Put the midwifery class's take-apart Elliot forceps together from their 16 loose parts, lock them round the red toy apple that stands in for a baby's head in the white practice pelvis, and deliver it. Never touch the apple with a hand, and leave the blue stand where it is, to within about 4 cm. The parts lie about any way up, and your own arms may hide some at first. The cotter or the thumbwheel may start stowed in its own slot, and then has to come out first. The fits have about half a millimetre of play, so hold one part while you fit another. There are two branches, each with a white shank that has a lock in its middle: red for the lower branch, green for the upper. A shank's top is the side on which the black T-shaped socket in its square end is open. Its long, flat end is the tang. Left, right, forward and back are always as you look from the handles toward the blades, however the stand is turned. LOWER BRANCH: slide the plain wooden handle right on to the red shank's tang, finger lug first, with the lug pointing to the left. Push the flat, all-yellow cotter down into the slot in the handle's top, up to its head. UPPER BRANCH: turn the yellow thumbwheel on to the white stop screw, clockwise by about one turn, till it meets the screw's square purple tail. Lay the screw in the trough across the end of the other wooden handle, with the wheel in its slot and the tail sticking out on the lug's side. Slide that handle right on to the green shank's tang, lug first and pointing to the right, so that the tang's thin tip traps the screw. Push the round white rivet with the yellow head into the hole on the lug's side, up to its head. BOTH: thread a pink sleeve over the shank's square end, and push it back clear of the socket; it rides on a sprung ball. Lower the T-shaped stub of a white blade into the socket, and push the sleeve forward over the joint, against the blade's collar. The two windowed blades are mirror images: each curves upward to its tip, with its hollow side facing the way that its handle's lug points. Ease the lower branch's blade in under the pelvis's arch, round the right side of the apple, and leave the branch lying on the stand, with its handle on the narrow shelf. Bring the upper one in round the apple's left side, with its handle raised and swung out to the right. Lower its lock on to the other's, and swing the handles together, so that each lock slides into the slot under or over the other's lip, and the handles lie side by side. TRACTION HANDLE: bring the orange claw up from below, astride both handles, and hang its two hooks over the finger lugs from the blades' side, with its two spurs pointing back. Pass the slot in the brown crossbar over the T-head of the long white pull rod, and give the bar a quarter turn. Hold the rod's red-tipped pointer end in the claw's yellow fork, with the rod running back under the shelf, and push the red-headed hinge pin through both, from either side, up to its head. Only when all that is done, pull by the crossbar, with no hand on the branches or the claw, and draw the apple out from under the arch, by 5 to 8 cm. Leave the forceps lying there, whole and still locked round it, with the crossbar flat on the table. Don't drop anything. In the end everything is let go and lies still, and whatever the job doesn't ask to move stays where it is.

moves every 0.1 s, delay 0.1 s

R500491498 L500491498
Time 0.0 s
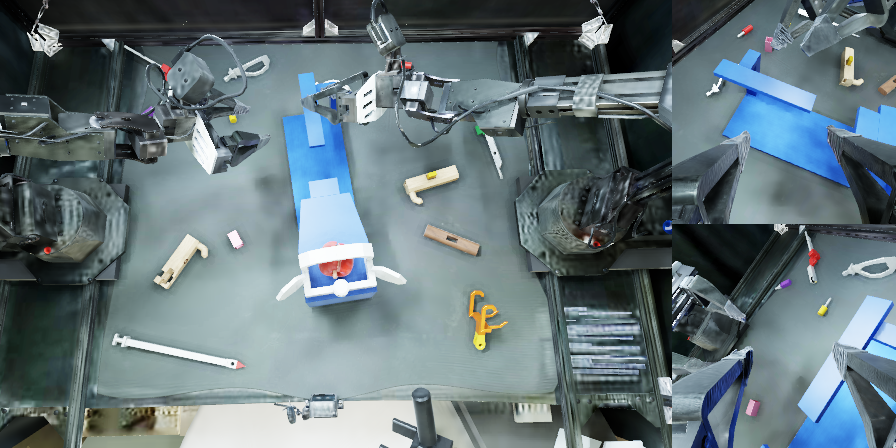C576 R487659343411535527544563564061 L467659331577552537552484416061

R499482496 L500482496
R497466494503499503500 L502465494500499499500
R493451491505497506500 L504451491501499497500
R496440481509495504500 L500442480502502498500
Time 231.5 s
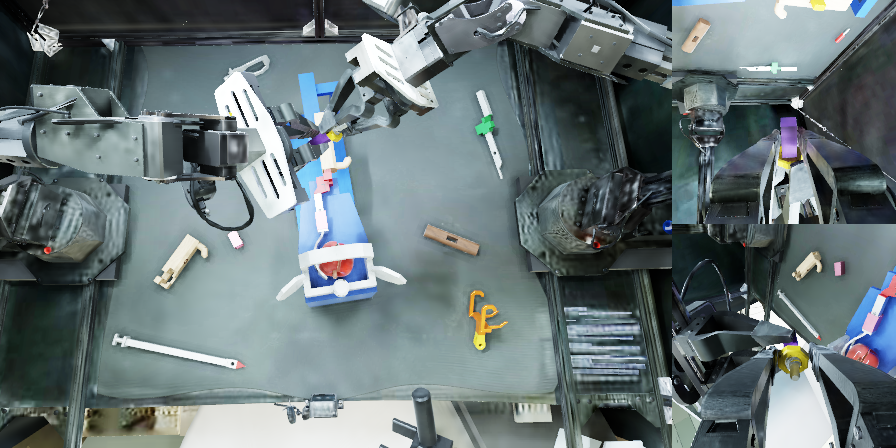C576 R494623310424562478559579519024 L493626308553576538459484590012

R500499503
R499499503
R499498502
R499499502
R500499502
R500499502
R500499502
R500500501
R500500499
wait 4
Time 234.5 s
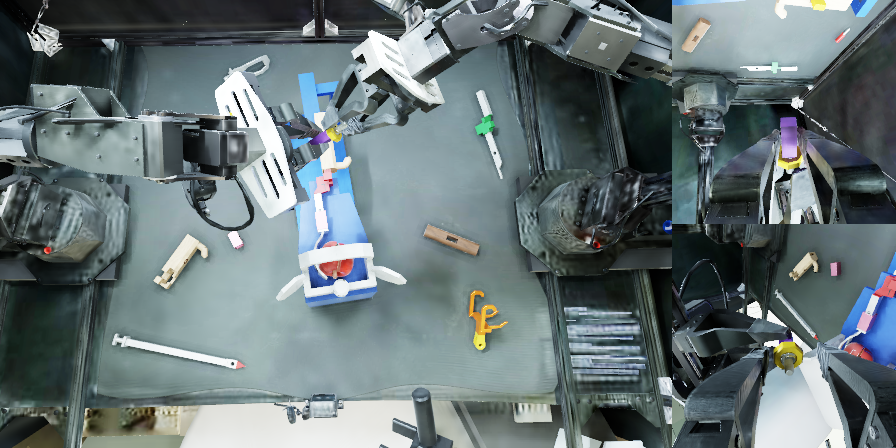C576 R498621311425563478560578519036 L493626308553576538459484590012

R529481513502501500508 L499500501
R531488519503501499508
R533507530504502495500 L493508496495496500490
R534525536505502492500 L487515492490492500490
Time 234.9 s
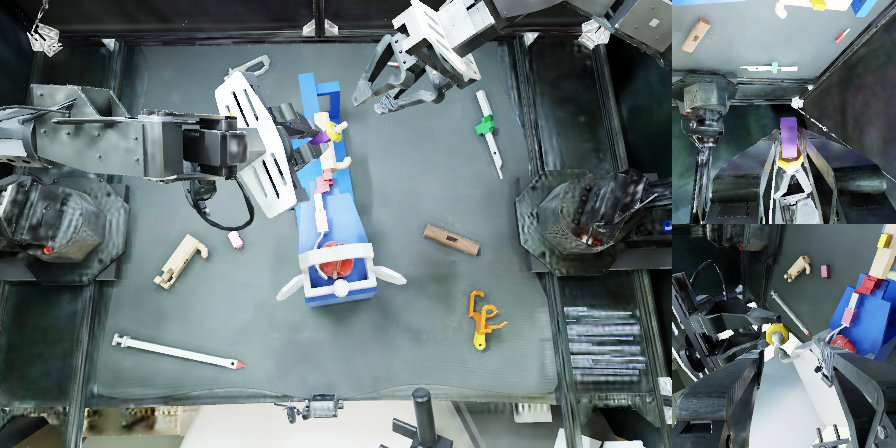C576 R508618318426565481561576522043 L493627308552576538457485589012

R534540538505502489500 L479523486484486499490
R534545538504502489500 L474527481480482499490
R535547534503502488500 L469531478477477499490
R536549533503502488500 L465535475476474500490
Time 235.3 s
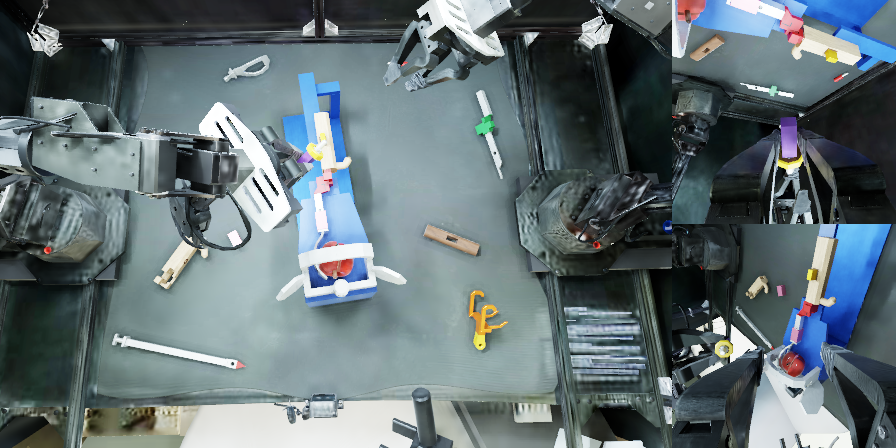C576 R520632332434574488570566526043 L485637302546583530438506578011

R538550530502501488500 L463536474476472501490
R539552528500500488500 L463536474477471502490
R542552526499500488500 L461536475478470503490
R543552523498500488500 L460535475480469504490
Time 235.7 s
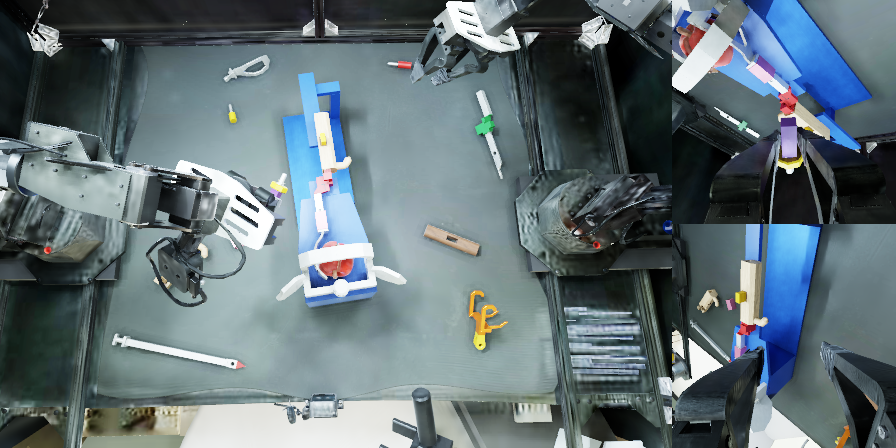C576 R531647343444582491578556528043 L474648293537590522416523550011

R545551519497499489500 L459535476481468505490
R546550516496498490500 L459536477482467506490
R548550513494498490500 L458535478484467507490
R549550510493498491500 L457535480486466507490
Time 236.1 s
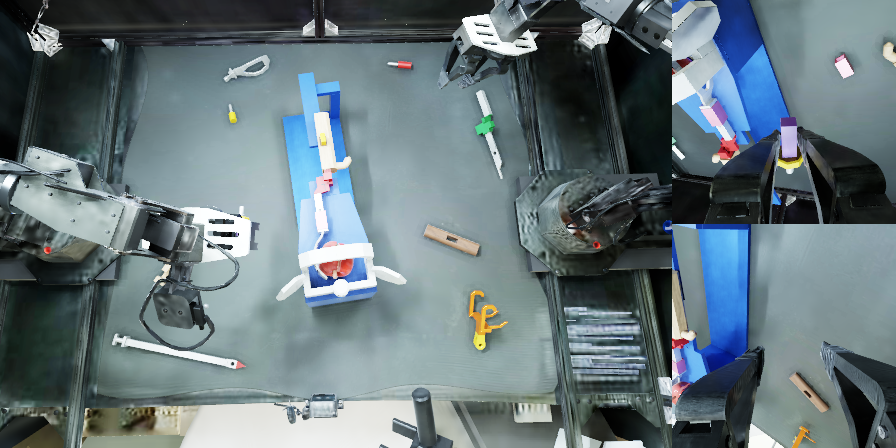C576 R548666352456589488584546529043 L459662283523596513403524499012

R550549506492498493500 L456534480488466508490
R551547504491498494500 L456534481489466508490
R548544501491499496500 L455534482491465509490
R544540499491498498500 L455534483492464510490
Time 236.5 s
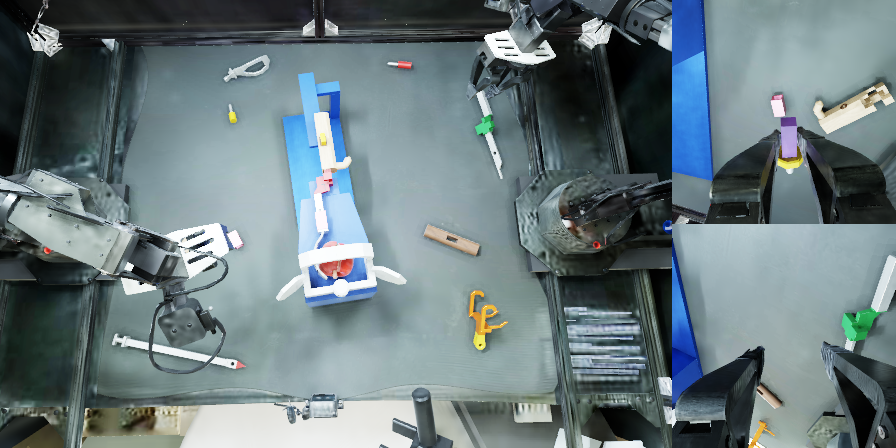C576 R564681355463591480586542529043 L445672277512599508410514459012

R536533497491499499500 L455537486495465510490
R530528497492499500500 L455538488496465510490
R517516496495500500500 L462539491498472509490
R507508496 L469540495499478507490
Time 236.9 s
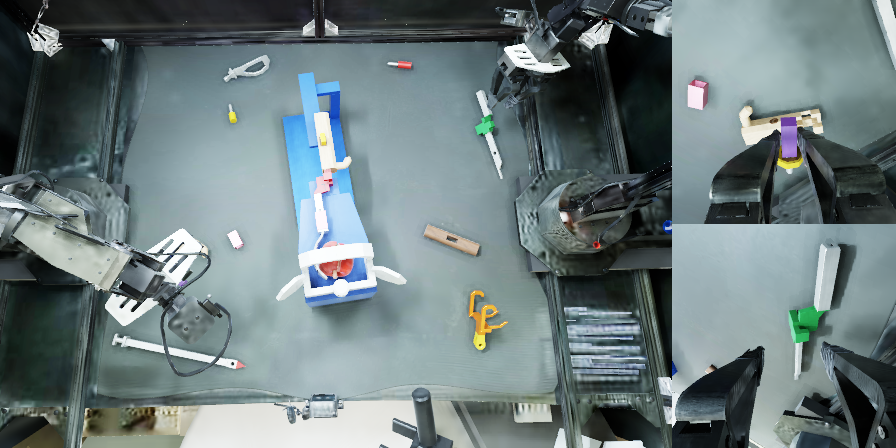C576 R577692357464589472586543527043 L429686271498600503439501421012

R501503494 L481537498500487505490
R500502495 L489534500501495504490
R500501495 L495522501
R500501495 L496512501
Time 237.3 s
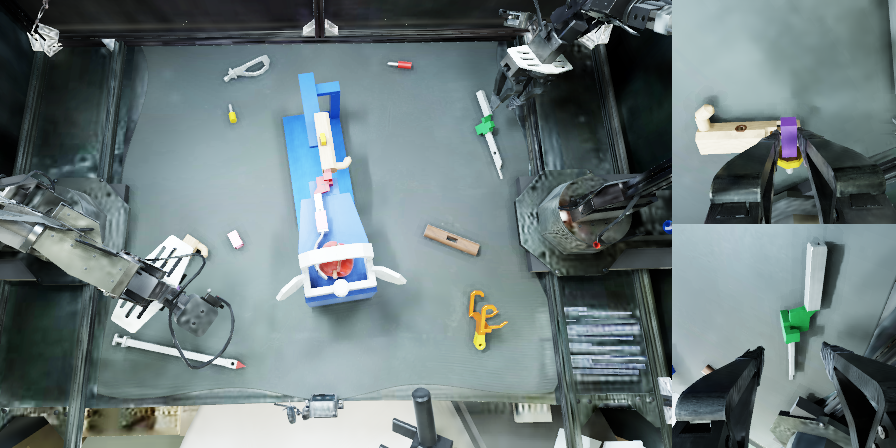C576 R577692357464589472586543527043 L425696270494600502447499415012

R500502495 L496506502
R500502495 L496505502
R499501494 L498502500500499500490
R499501495 L501499498499499499490
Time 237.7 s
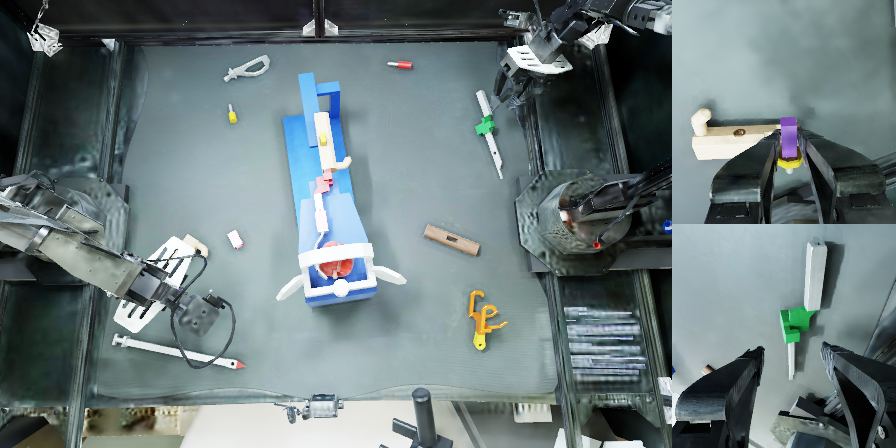C576 R577692357464589472586543527043 L425696270494600502448499415012

R500502495
R500502494
R500501495
R500501495
R500501495
R499501495
R499502495
R500501495
R500501495
R500501495
R499501495
R500501495
R499501496
R499501497
R500501497
R500501497
R500501496
R499501496
R499501496
R500501497
R499500497
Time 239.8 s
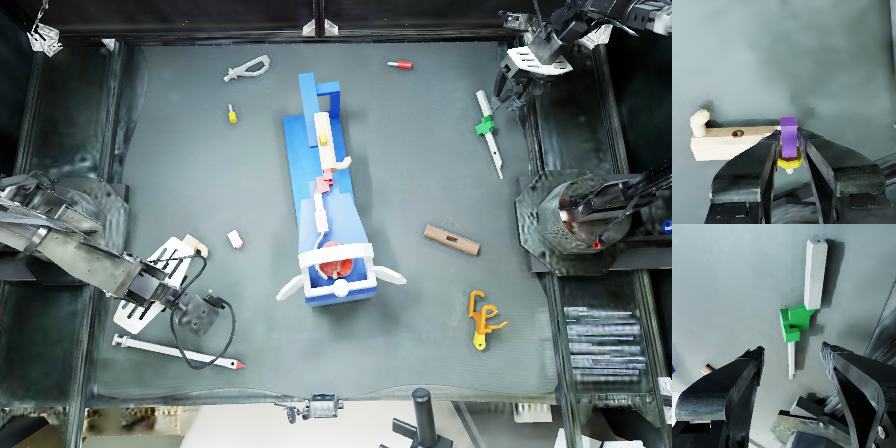C576 R577693356464589472586543527043 L425696270494600502448498415012

R500500497
R500500497
R499501497
R499500497
R500500498 L500502501499500498490
R499500499 L500503502499501495490
L500503502499501494490
L500504502499501494490
L500503501499502496490
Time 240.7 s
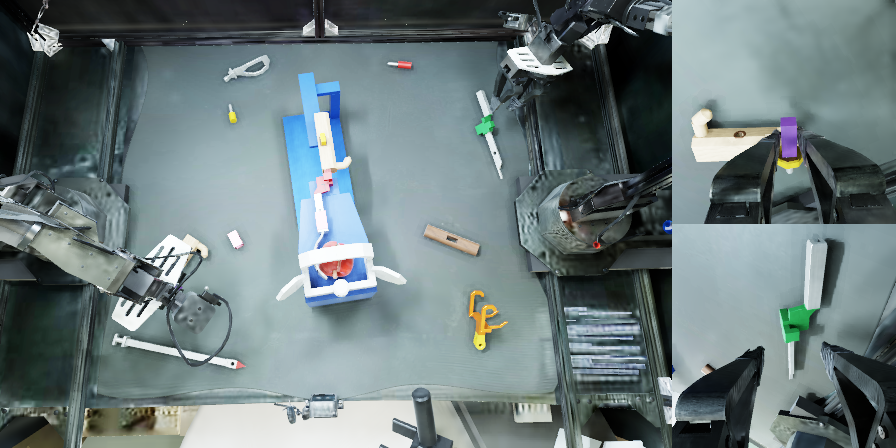C576 R577693356464589471586543526043 L425697271500600500448500414012

L500501499499502497490
L499503500501501500490
L498504500
L498504500
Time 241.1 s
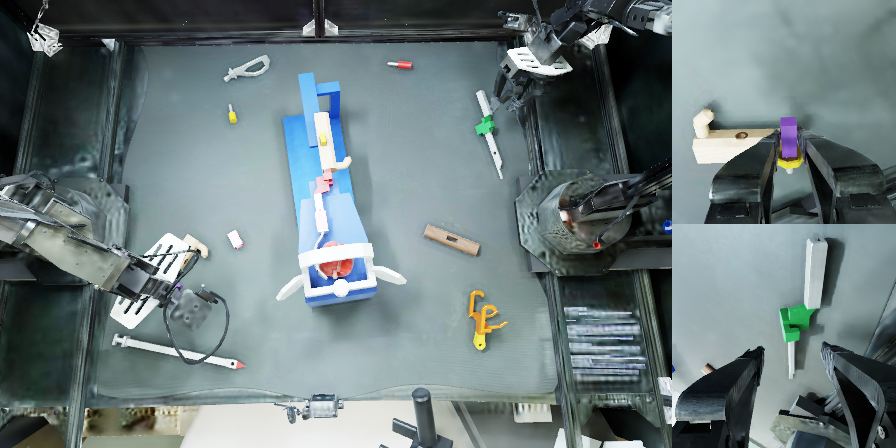C576 R577693356464589471586543526043 L425698271502600500448501415012

L498504499
L499503499
L499503499
L498504500
L499503499
L499503499
L499503499
L499503499
L498503499
L498503499
L499503500
L499503499
L503502497500502501490
L506501495499502500490
L506500495
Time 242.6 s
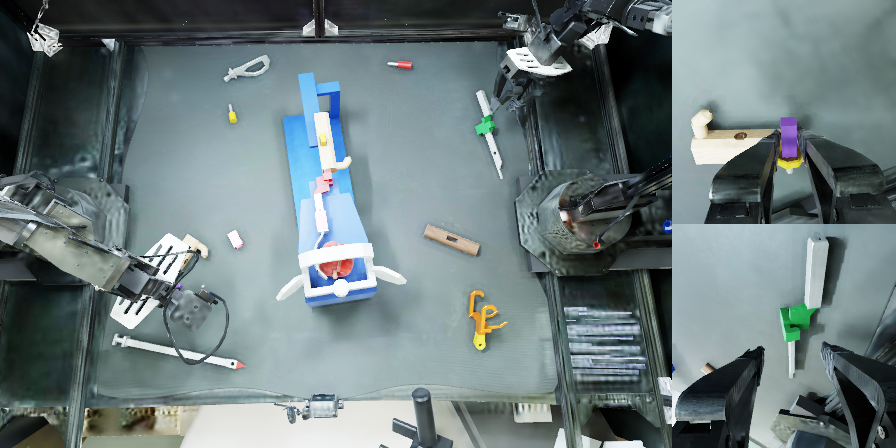C576 R577693356464589471586543527043 L424699271501600500447501415012

L506499496
L502502499500501501490
L498504502
L498503502
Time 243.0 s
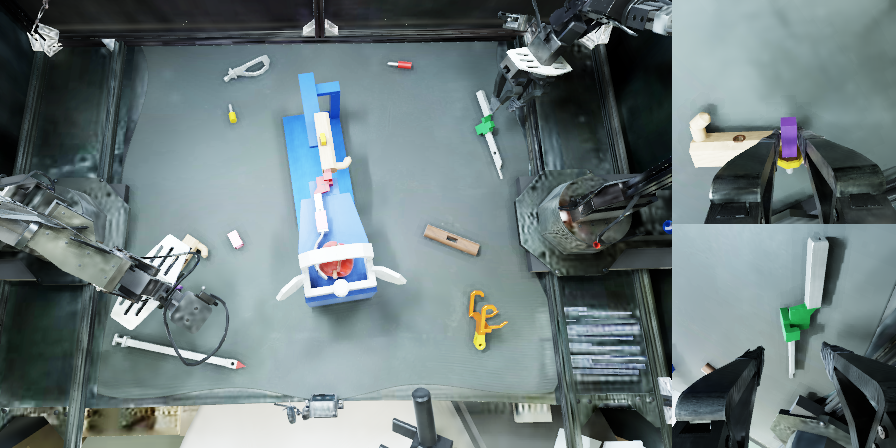C576 R577693356464589471586543527043 L425699271501600500446500416012

L500503501
L500502501
L500502501
hold
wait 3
